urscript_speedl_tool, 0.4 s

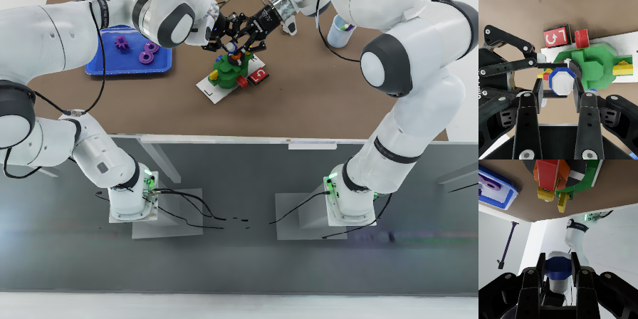R -9 810 651, -79 43 -45, 57 23 -79, 34. L -20 776 640, 37 91 21, -79 42 -44, 37. Camera 1001, 1 95 31, 100 -1 0

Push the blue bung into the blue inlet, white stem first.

speedl(in_tool([-0.003, 0.000, -0.002, 0.00, 0.00, -0.01]), a=5) # right
rq_move(255) # right
speedl(in_tool([-0.062, 0.051, -0.086, 0.01, -0.01, -0.07]), a=5) # left
rq_move(149) # left
